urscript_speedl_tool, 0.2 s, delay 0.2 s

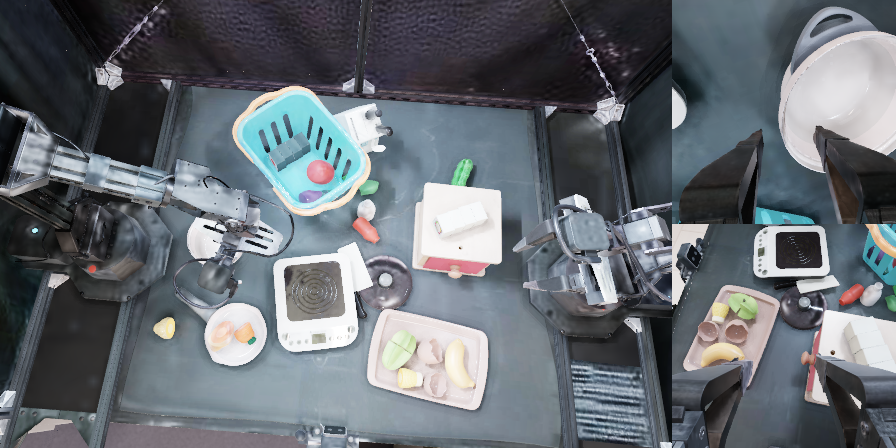R 300 671 176, -66 75 -6, -9 0 100, 48. L -168 851 271, -17 98 5, -94 -18 30, 34. Camera 923, 2 94 34, 100 -2 0

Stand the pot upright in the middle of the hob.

speedl(in_tool([0.000, 0.001, -0.002, 0.00, -0.02, -0.01]), a=5) # right
rq_move(63) # right
speedl(in_tool([-0.001, -0.005, 0.031, 0.00, 0.00, 0.00]), a=5) # left
rq_move(122) # left
